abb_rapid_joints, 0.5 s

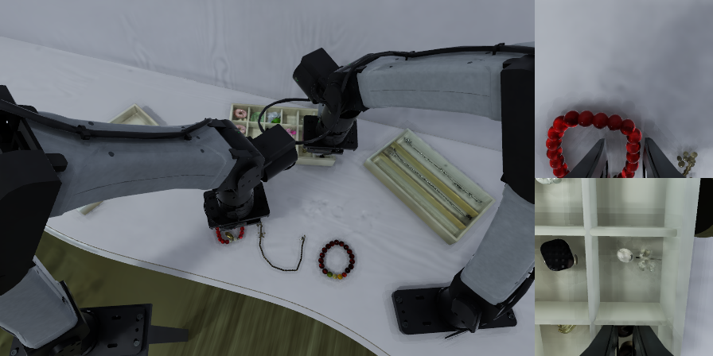R joints 31 112 71 -42 5 37, 329 -129 18, 16 -1 -99, -10 -99 0, 12. L joints -55 106 64 -48 0 -65, 178 53 16, -1 0 -100, 18 -98 -1, 24. Camera -22 31 593, 45 -6 -89, -6 -100 3
T_ROB_R: MoveAbsJ [31.2,111.9,71.2,-41.6,5.5,36.9], vmax, fine, tool0;
T_ROB_R: g_MoveTo 12.0;
T_ROB_L: MoveAbsJ [-55.2,106.4,63.6,-47.9,0.4,-65.3], vmax, fine, tool0;
T_ROB_L: g_MoveTo 23.6;

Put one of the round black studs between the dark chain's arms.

T_ROB_R: MoveAbsJ [31.3,110.5,72.9,-45.0,5.9,37.0], vmax, fine, tool0;
T_ROB_R: g_MoveTo 6.5;
T_ROB_L: MoveAbsJ [-53.8,101.7,67.6,-56.6,0.4,-63.9], vmax, fine, tool0;
T_ROB_L: g_MoveTo 24.6;
